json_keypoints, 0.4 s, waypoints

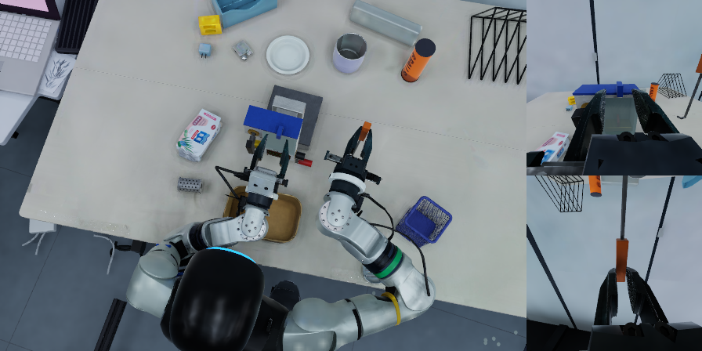R 365 -151 292, 99 -10 -6, 10 100 0, 13. L 326 5 232, 99 -1 17, -1 -100 0, 35. Camera -1 -63 1130, 27 8 -96, 26 -96 0
{"right": {"points": [245.7, -138.9, 298.4, 363.3, -167.0, 291.7, 366.5, -134.3, 291.6]}, "left": {"points": [207.8, 5.7, 212.0, 326.0, -22.3, 232.3, 326.3, 32.5, 232.2]}}

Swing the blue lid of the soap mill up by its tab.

{"right": {"points": [245.6, -138.5, 298.0, 363.9, -159.8, 292.1, 365.8, -139.9, 292.1]}, "left": {"points": [221.4, 6.4, 214.6, 339.7, -20.4, 233.6, 340.1, 31.2, 233.6]}}
